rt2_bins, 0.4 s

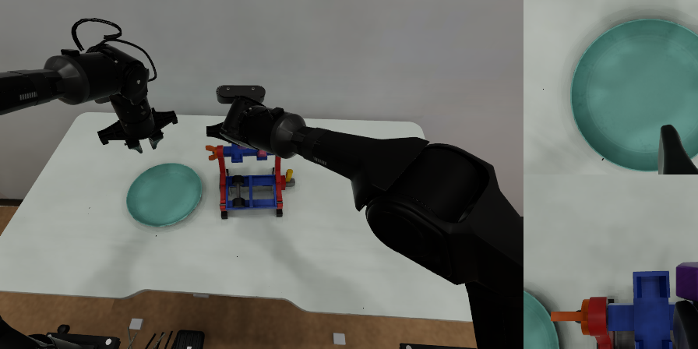R 440 57 207, 62 12 -77, 12 -99 -5, 8. L 398 266 205, 18 21 -96, 54 -84 -8, 23. Camera 10 -9 658, 58 3 -82, 6 -100 0

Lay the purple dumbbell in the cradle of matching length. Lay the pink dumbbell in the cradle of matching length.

0 128 135 124 128 128 128 255 126 142 128 128 129 133 196
